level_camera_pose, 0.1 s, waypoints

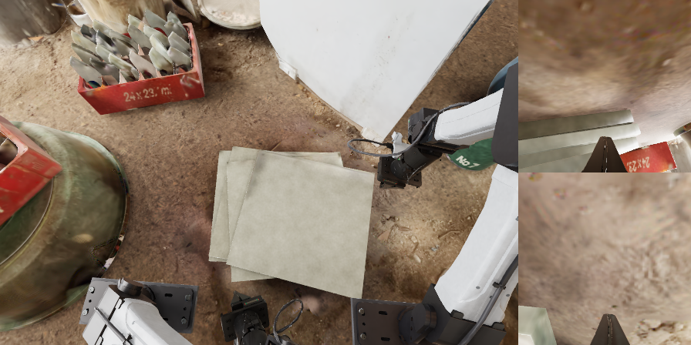R 322 709 256, -14 99 -7, 96 12 -26, 0. L -79 726 -29, -35 77 54, -93 -22 -28, 0. Camera 776, -3 92 39, 100 3 0
R580677314486599493596512474000 L480681243465577554407478472000

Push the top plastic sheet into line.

R580677314486599493596511475000 L481685244469575559405474482000
